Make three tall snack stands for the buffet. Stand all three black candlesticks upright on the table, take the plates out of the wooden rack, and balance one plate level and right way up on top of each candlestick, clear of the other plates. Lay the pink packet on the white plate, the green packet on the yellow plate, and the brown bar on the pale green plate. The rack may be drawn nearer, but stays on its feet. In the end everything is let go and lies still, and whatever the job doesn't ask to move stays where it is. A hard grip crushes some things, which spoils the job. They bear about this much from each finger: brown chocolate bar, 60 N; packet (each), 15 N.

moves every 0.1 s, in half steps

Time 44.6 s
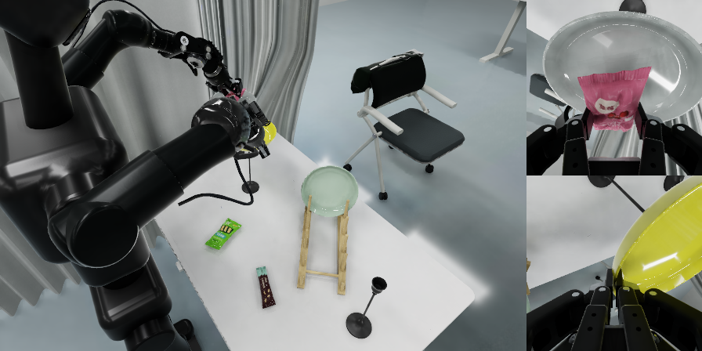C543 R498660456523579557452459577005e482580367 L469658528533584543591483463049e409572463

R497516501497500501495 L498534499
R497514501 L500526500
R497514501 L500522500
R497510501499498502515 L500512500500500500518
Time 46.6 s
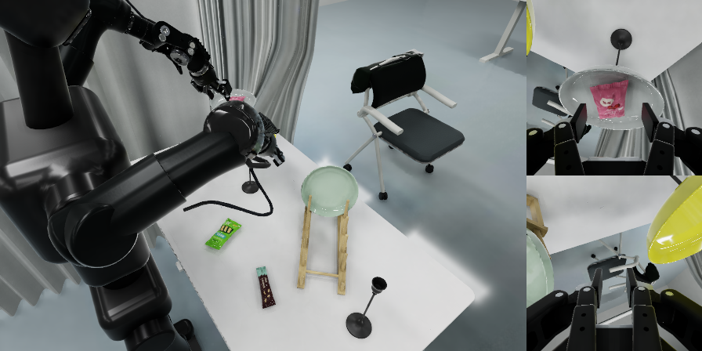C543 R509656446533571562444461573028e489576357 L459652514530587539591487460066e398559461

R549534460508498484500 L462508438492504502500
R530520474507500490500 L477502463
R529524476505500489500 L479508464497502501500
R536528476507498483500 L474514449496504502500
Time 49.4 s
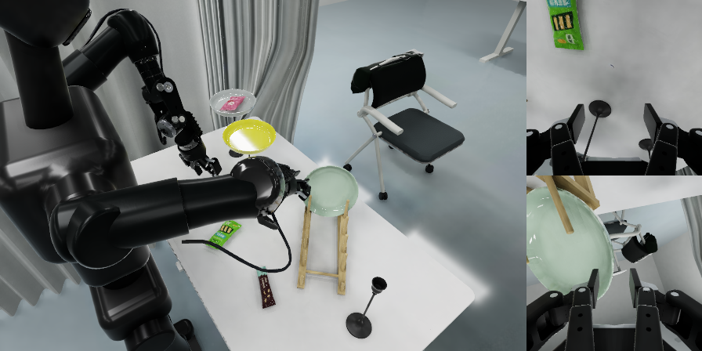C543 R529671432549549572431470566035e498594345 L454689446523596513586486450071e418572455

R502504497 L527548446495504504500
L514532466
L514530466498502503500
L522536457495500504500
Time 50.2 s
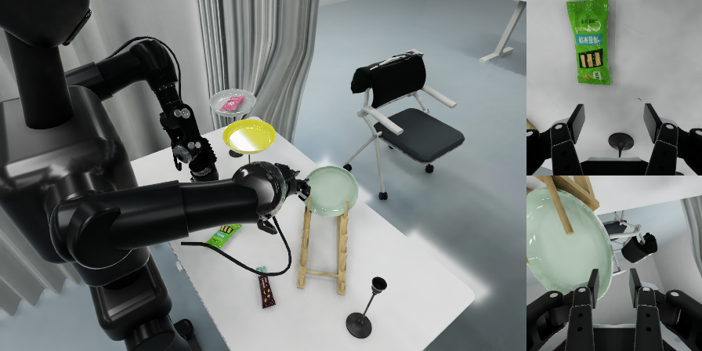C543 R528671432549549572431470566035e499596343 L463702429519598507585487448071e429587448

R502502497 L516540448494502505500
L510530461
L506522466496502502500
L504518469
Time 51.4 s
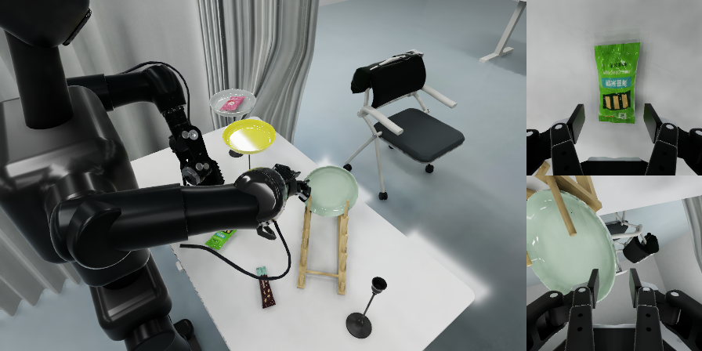C543 R529671432549549572432470567035e499598342 L467711415516599502583487446071e433600441

L501502496
hold
hold
hold
R510508514500498500495 L500520500
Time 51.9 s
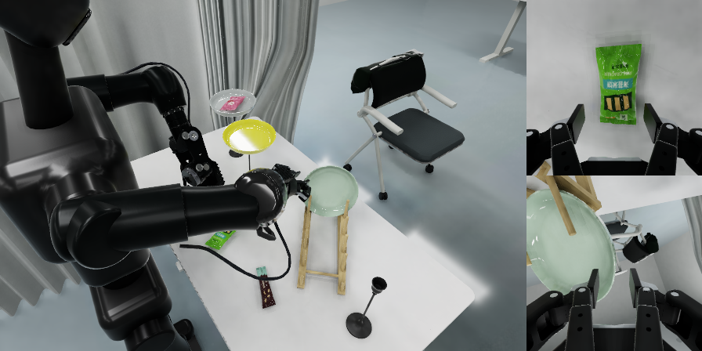C543 R529671432549549572432470567035e499598341 L467712414516599502583487446071e433600441

R518518527499498502494 L500542500
R519522532499498502491 L497550498499500502496
R513520531500498500494 L495546497
R512518525500498500493 L496540499499500502495
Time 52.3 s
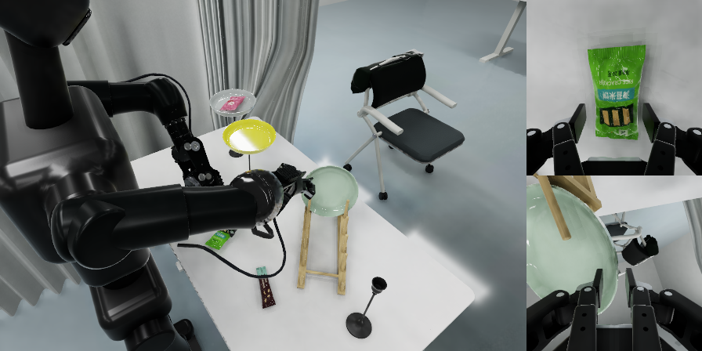C543 R533675437548550572431471566027e497602345 L467720415516599502583487446068e433608440

R510516524499498502495 L495536497
R507508514500500500475 L497520498499500502495
R500502507500500500477 L495508497499500502495
R498500503500500500489 L500502500500500500495
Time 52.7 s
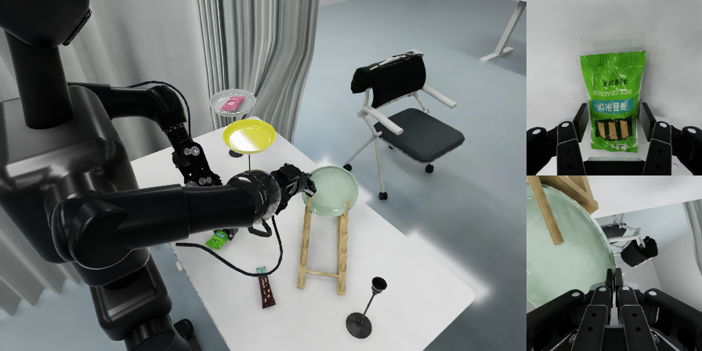C543 R534677440547550573430471565005e495605348 L466724414515599501583488446062e431613440

hold
hold
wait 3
R499486504 L500500500500500500495
R502470508 L500500500500500500495
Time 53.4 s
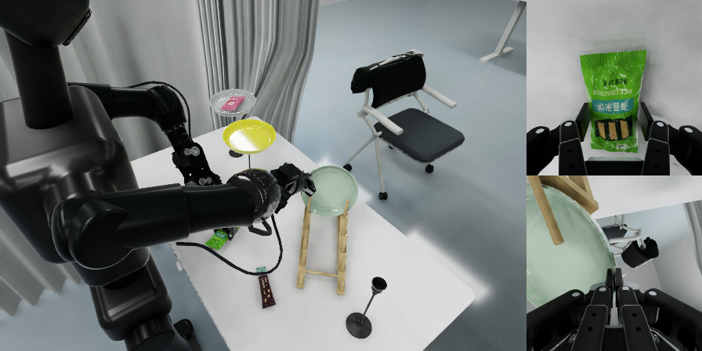C543 R534676440547551572430471566005e496603348 L467724414515599501583488446057e431613440

R504448515 L500500500500500500495
R506434519 L500500500500500500495
R506426519 L500500500500500500495
R506422519499498497496 L500500500500500500495
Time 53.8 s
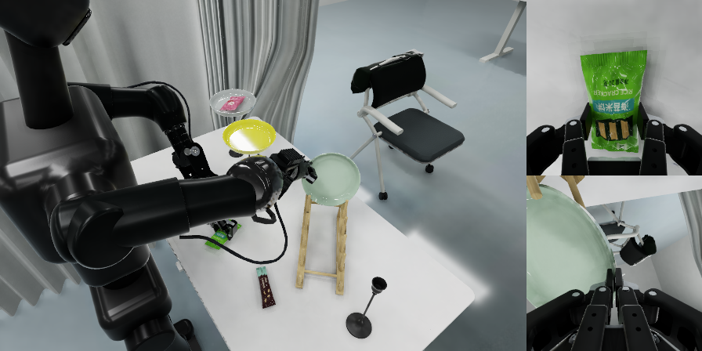C543 R534665443547552572430472566005e497596348 L467724414515599501583488446051e431613440

R508444513
R507462478489494495496 L500500500500500500495
R507476444477488491496e515454457 L500500500500500500495
R515470450482490490496e514460459
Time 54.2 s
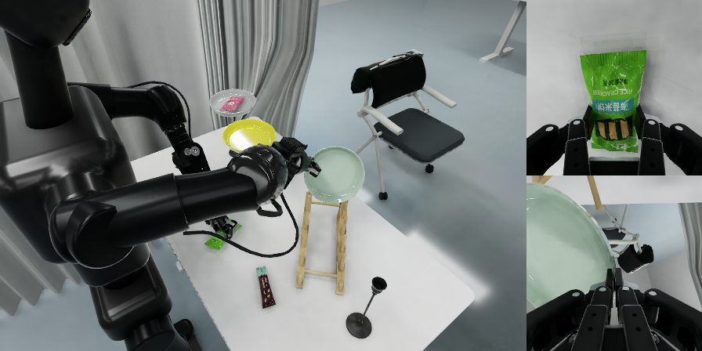C543 R535659438544558569425481564005e498588344 L467724414515599501583488446047e431613440

R516474448485494494496 L500500500500500500495
R509478436480492494496 L500500500500500500495
R516476431480492491496
R514476432480490491496 L500500500500500500508
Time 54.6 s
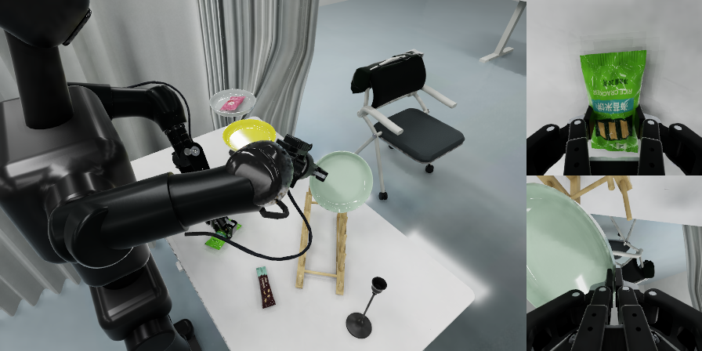C543 R536656425543566562421494561005e499580336 L467724414515599501583488446046e431613440

R511478430478490493496
R511476430480490494496
R511476430480490494496 L500484500
R511478430478490493496 L500468500
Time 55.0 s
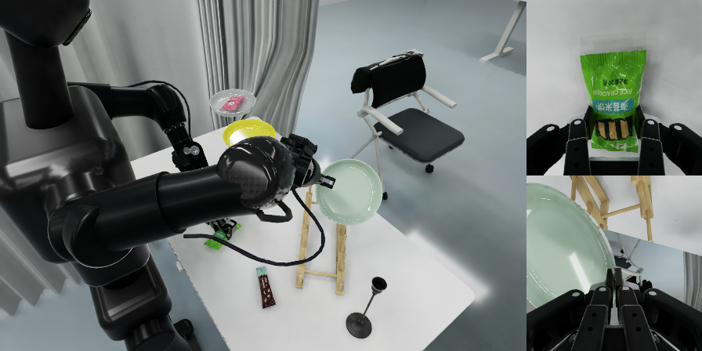C543 R537654410541574553416507554005e498572328 L466722414515599501583488446046e431612441

R511480435480490494496 L502462504
R511480435480490494496 L502448511502502497500
R510480432478490493496 L502432518504504493500
R509482436480490494496 L504426522506504492500
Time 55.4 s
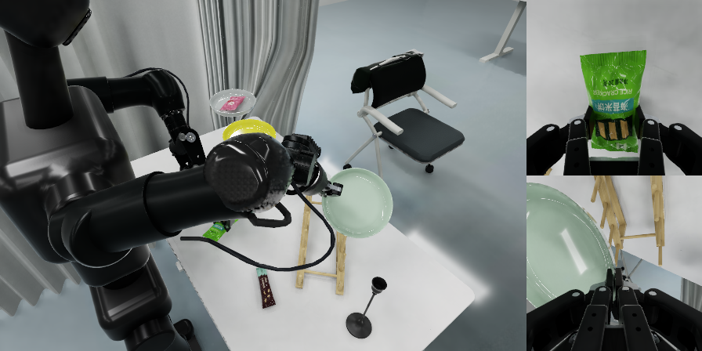C543 R539651396540581543413519546005e496566321 L466712415518598502582486444046e431603445

R508484438480490494496 L503426524504504493500
R508486435479490495496 L500426524504504493500
R507486437479488495496e490488464 L503426528506504492500
R508488438479488495496e492492466 L502426526504504493500
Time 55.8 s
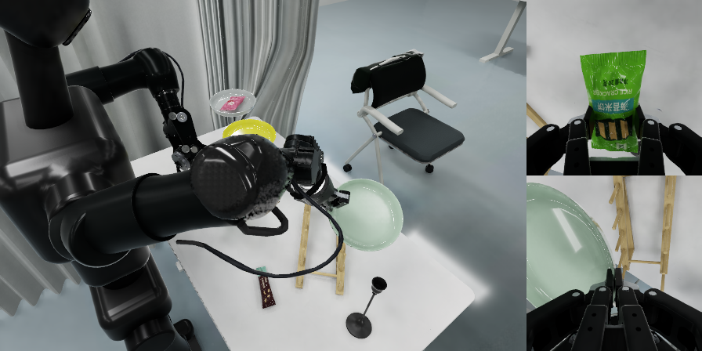C543 R540650382540586532411529534005e494562315 L466698419522597504579485441046e428591449

R508492438481490497496 L502424526504504493500e485418504
R509494436481490497496 L503424524504504493500e482414498
R507500437479490495496 L508422527506506492500
R505504436479488495496 L505424528504504493500
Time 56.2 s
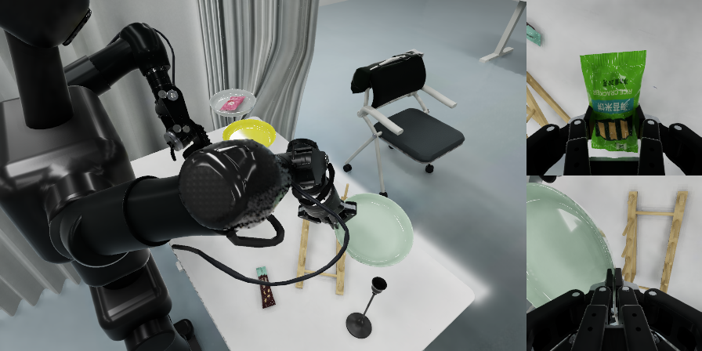C543 R541650368540589521409536521005e492561311 L466683423526596506576483438046e424576450

R505506436479488498496 L504426527504504493500
R506512434479490498496 L506428526504504493500e466422489
R506518434479490498496 L505430528503504495500e465420481
R503522435479490498496 L512424532506504495500
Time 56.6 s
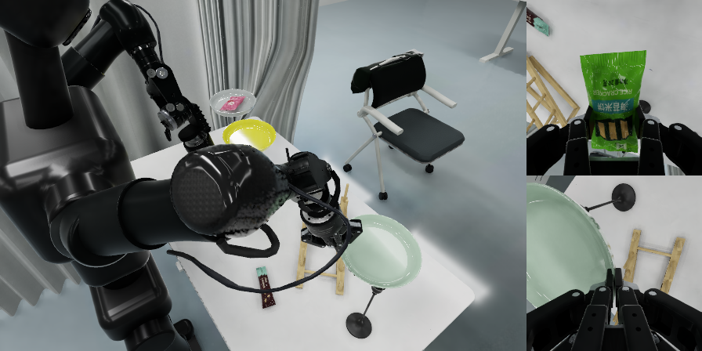C543 R543654354540591509409540508005e491560308 L466670428529596507574483435046e417563449

R503512461489494498496 L509450523
R500518464491496499496 L510456528502502497500
R504528452487494498496 L510448536e464452485
R503536442486492500496 L516438547503500495500e461446479
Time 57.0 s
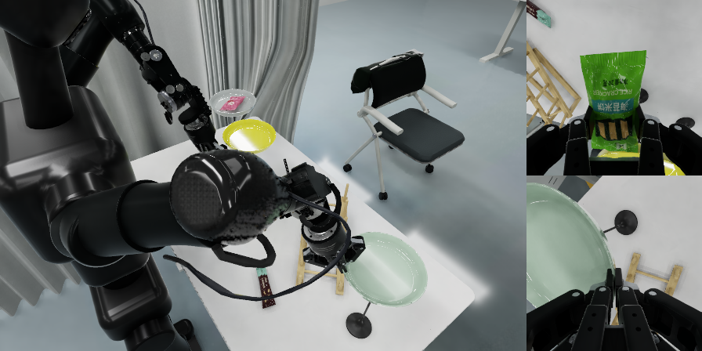C543 R544658344542591503409542500005e491560307 L467660434529595507573483433046e411556449

R501522467493496500496 L529442554506502495500
R497508491 L529458561
L528466565504500498500
L530478566e498492492
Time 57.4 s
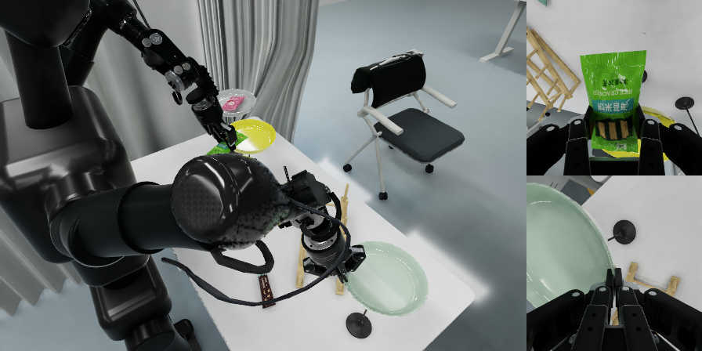C543 R543660342541591501409541498005e491561306 L473653446531595509571483432046e407553449

L532490567502500501500e512496486
L533494566
L533502566503500502500
L529510563
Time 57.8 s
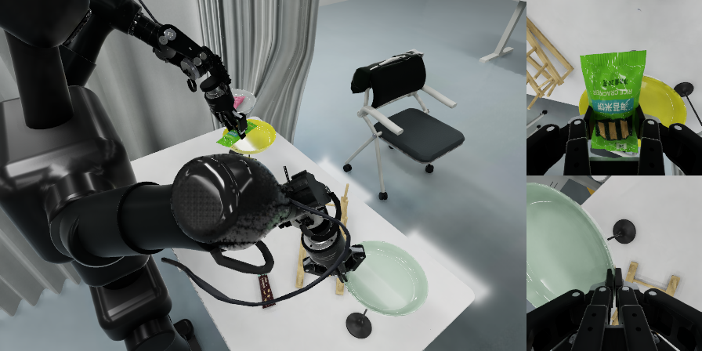C543 R543660342541591501409541499005e491561306 L480652459530595510571485431046e410554448

L525512556
L518512541502498501500e522514493
L514510533e523510487
L514508526
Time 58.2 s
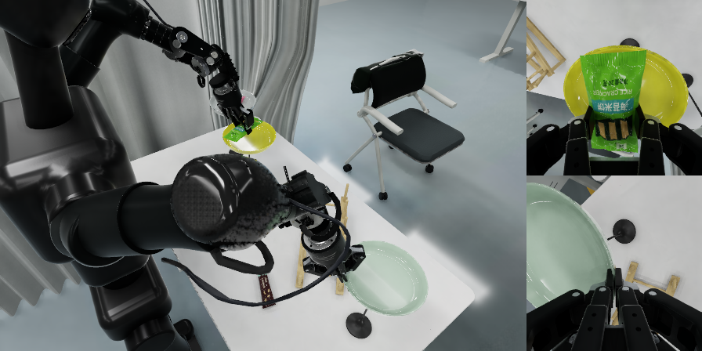C543 R543660342541591501409541499005e491561306 L484653467529595511571486431046e414558448

L510508524502500501500
L508508520
L506506516
L504506515
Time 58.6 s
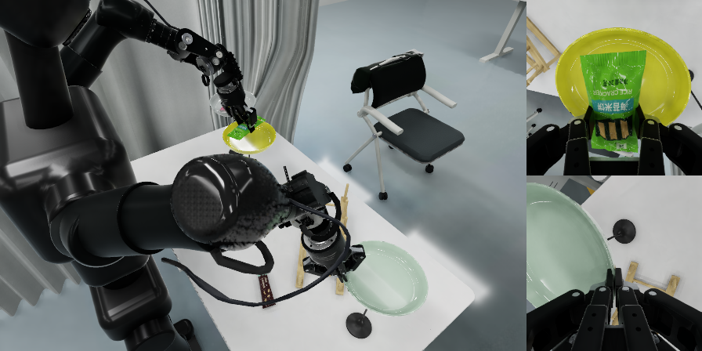C543 R543660342541591501409541499005e491561306 L486654471529595512571487431046e415560449

L504506515
L504504515501500503500
L504504515e513508492
L503504509
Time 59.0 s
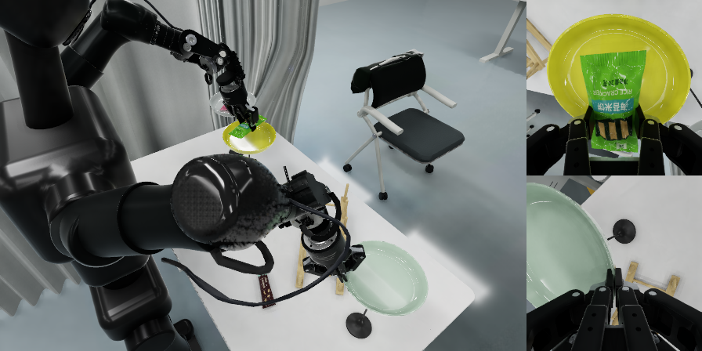C543 R543660342541591501409541499005e491561306 L487655474528595512571488431046e417562449

hold
hold
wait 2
R500504500 L499514502
R500510500502500501496 L500528500
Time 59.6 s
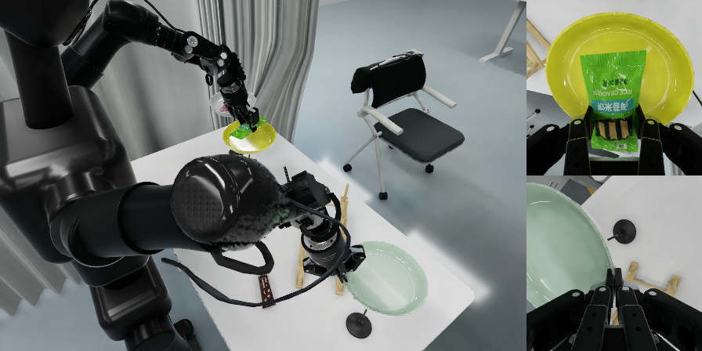C543 R543661342541591501409541499005e491561306 L487657473528595512571487431046e418563448

R498514499 L497534501
R500514500503500502496 L497532501
R500508500502500501516 L497526501
R501502498500500500516 L497522501
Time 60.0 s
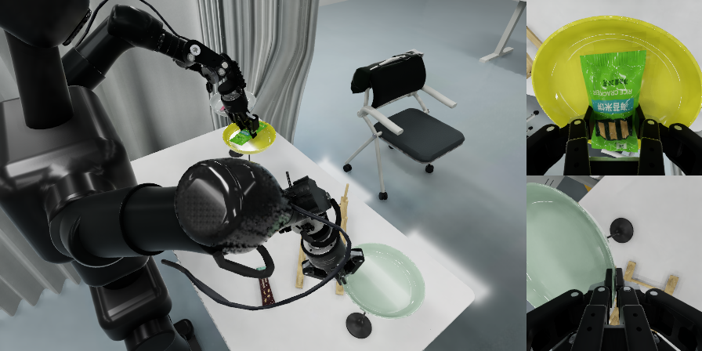C543 R543663342541591503409541499012e492562306 L487663473528595512571487431046e419566449

R500500500500500500513 L499512502502500501517
L499504502502500501517
L502500501501500498512
hold
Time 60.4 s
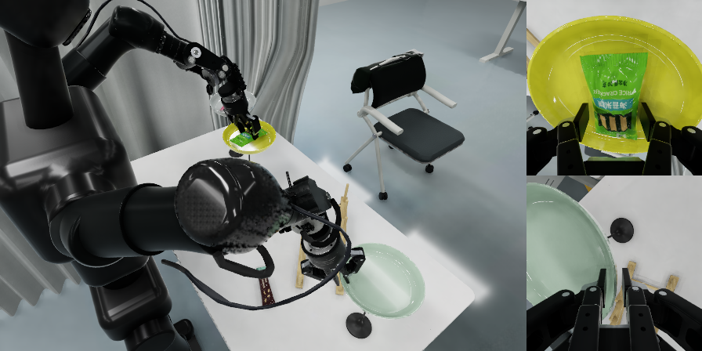C543 R543663342541591503409541499019e492562306 L487664473528595512571488431062e420566449

hold
hold
hold
R493478500500500500506
R484456499500500500506
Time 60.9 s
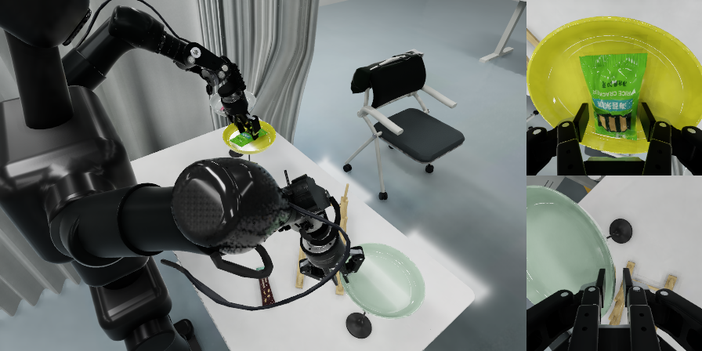C543 R542662341540592502408540499021e491562305 L487664473528595512571488431062e420566449

R474450506506498502506 L500482500
R463458511509496504500 L500466500
R455494520510494507508 L500458500
R449524528512494511507 L498460499
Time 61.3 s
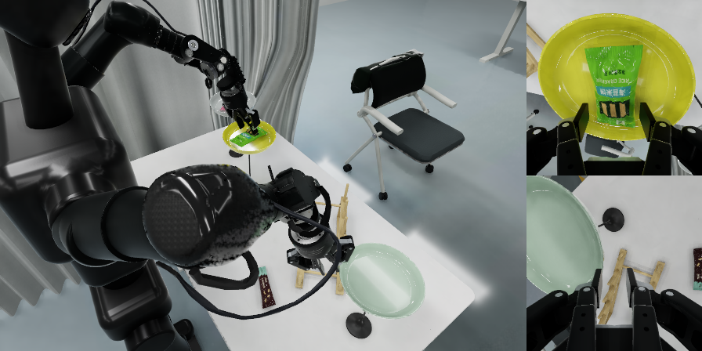C543 R534656345537593509407537498030e487559299 L486658474528595512571488431062e418563448

R444540529513494513505 L498462496
R462528517509496508500 L498474496
R464534517509496508509 L485474487501500498518
R462546525510496510508 L469470479500500500518
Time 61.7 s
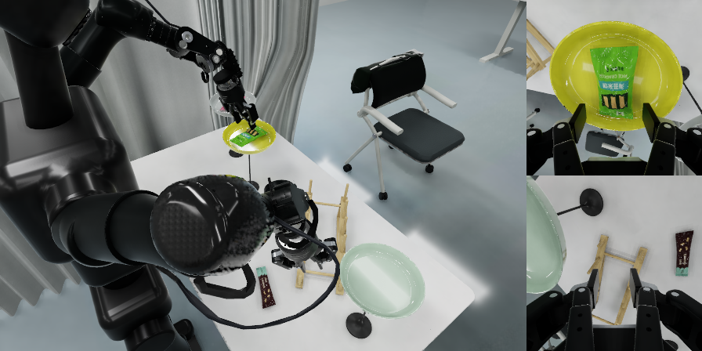C543 R526663350530594518405531498038e489562299 L484652472528595513571488431073e415559448

R454558525510494514505 L464462478500500500511
R466542518506494509500 L475472488
R470542516506496509509 L476472489498500499509
R466552525511494512509 L473470486500500500509
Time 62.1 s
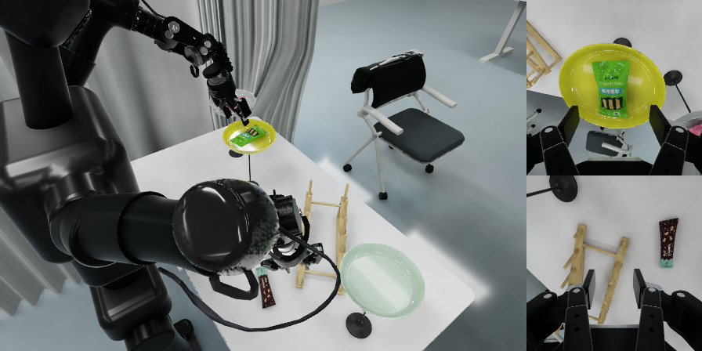C543 R519672355522594526403524496045e492566301 L478646469528595512571488431084e409552447

R463562523510494514506 L471464485500500500506
R475544512506496509500 L481474489
R477546513506496509508 L492488497e495486482
R475556522509494511508 Le505492482
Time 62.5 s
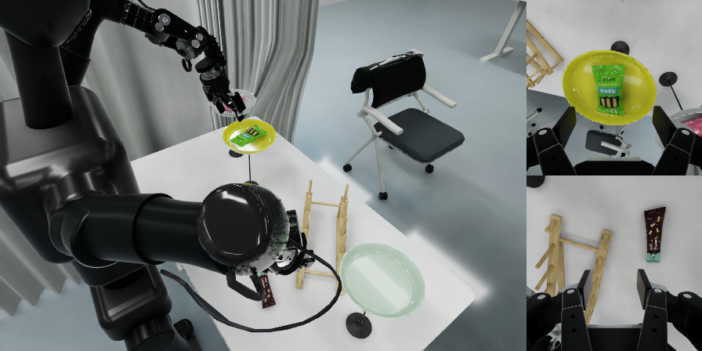C543 R514682359515593533402517494053e496572305 L475642468528595512572488431087e405548445

R468568522510494514506 L501498496
R477548513506496509500 L501500496
R477550513506494509509
R477556523511494512509
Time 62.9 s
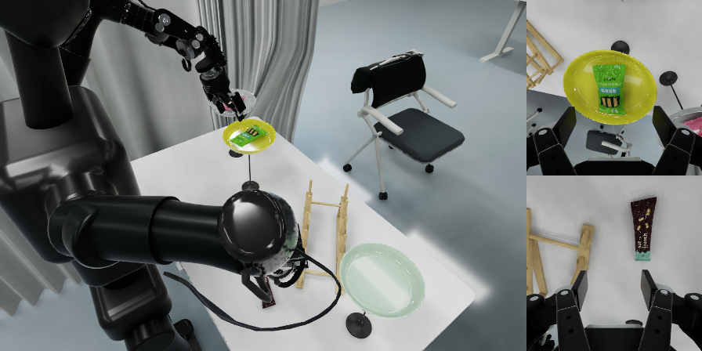C543 R509692363507591540401511492061e500580310 L475642467528595513571488431087e405548444

R472564520510494514506
R478550514508494510500
R478540511506494509500
R479534513505496506500
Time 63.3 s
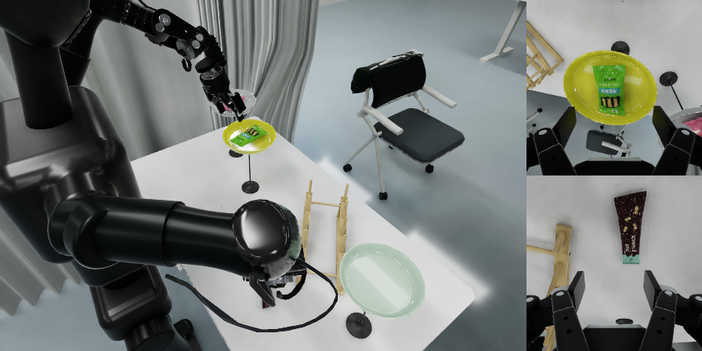C543 R505701366499589545401504489064e501589314 L475642467528595512571488431087e405548443

R482530512504496505500
R486526510504498505500
R487520508504498505500e500526500 Le505496489
R488516507 Le505496489
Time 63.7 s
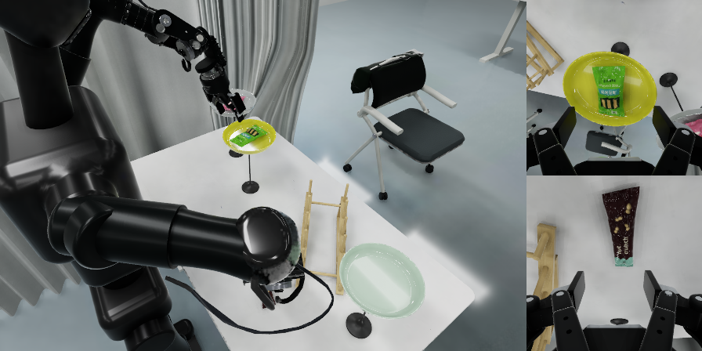C543 R503706368496588548401502487064e502593315 L475643467528595512571488431087e406548443

R492516504501498503500
R492514504503498502500
R491512506
R492514504502498504500
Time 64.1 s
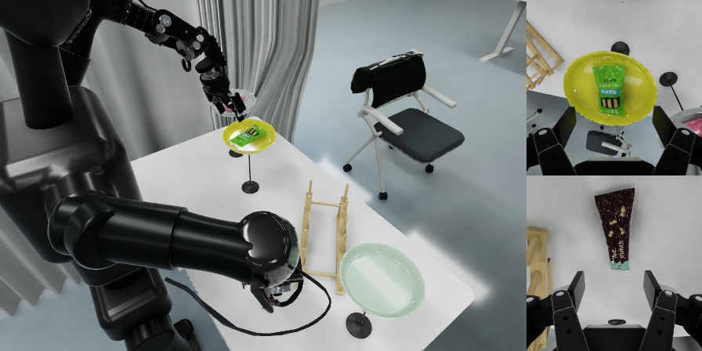C543 R501709369494587549401500487064e502596315 L475642467528595512571488431087e406548442

R496508507
R498504503
hold
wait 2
R499520502500500500495
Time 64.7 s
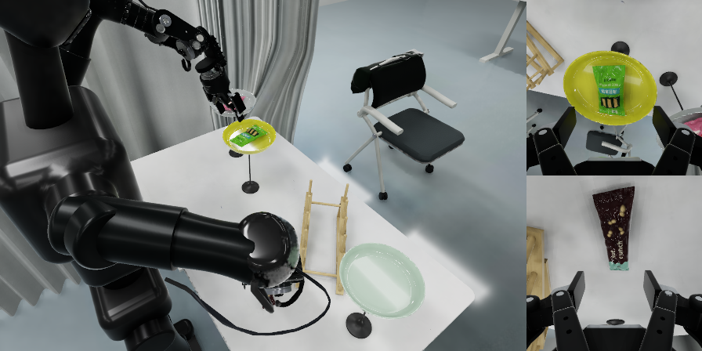C543 R501710370493586550401500486064e502598316 L475642467528595512571488431087e406548442

R500542500500500500495
R497548498500500500491
R494546498500500500493
R496538499500500500491
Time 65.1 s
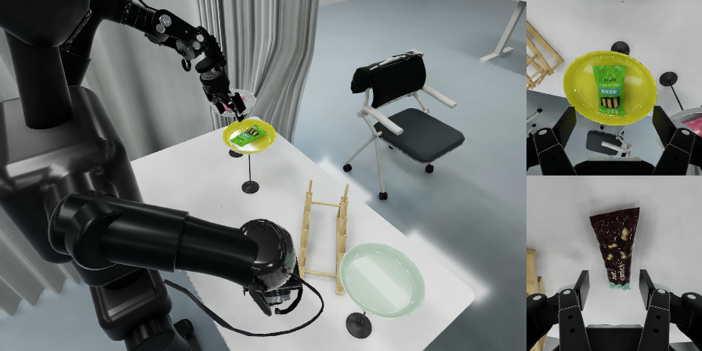C543 R501718369493586550401500486054e501605319 L475642467528595512571488431087e406548442

R497534501500500500494
R499520502500500500467
R497508501499500502469
R499500502500500500480
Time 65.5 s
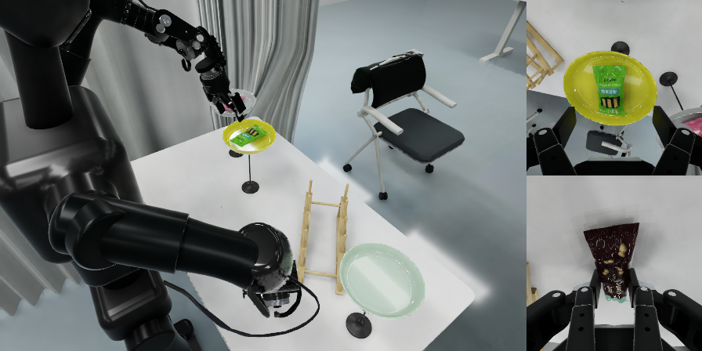C543 R501722370493586550401500486032e500608320 L475642467528595512571488431087e406548442

R500500500500500500489
R499500502500500500489
R497500501500498500489
R500474500
R500450500
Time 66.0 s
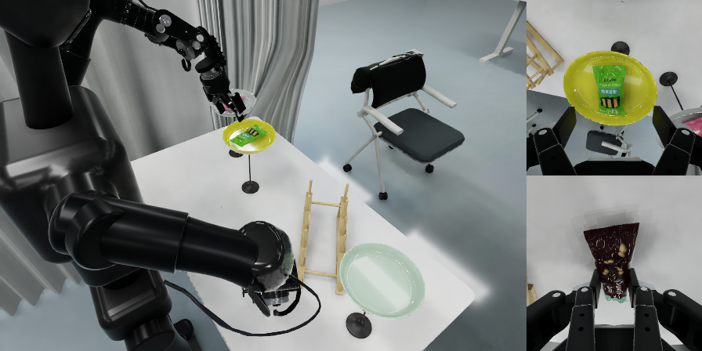C543 R500719370492587549401499485032e500605318 L475642467528595512571488431087e406548442

R522416496499516497490
R538394490499530497490
R551386489501534498490
R557386488501532498490
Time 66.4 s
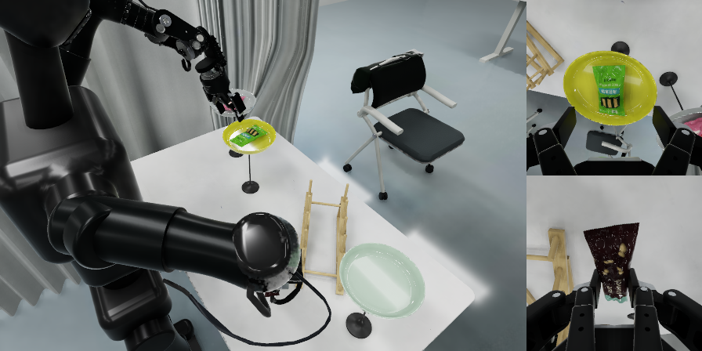C543 R506700367501587549400499504032e500590309 L475642467528595512571488431087e406548442

R559386487502530497490
R559386487502530497490
R562388487502530497490
R565390486505530496490e460458434
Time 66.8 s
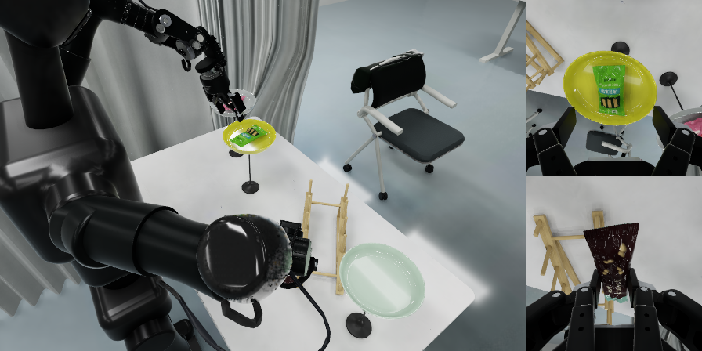C543 R518678364512587547403500525032e495576298 L475642467528595512571488431087e406548442

R567392483505532496490e459470439
R568396478504532498490
R575402478505532496490
R584408472505534496490
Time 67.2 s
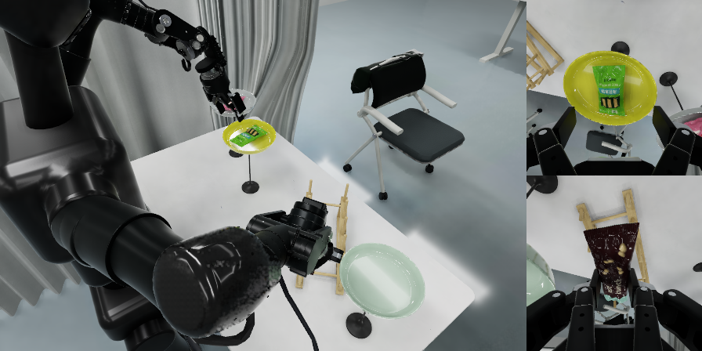C543 R531659359523587544412500547032e488572289 L475642467528595512571488431087e406548442

R578432471504530498490
R571454473502526497490
R564466473501524498490
R545476484501516498490
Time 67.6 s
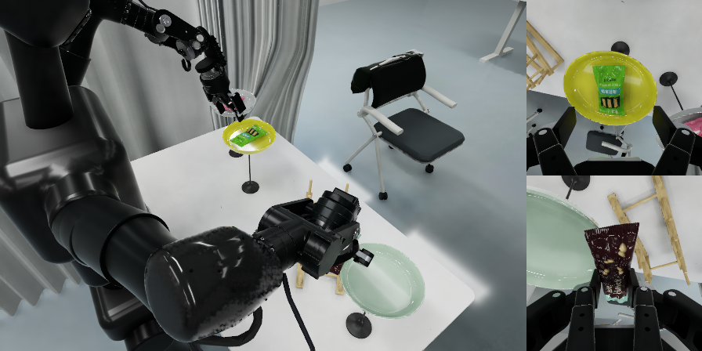C543 R545650353532586540422500562032e487570288 L475642467528595512571488431087e406548442

R546490483501514498490
R557502473500518500490
R560506468499520502490
R545506477499514502490
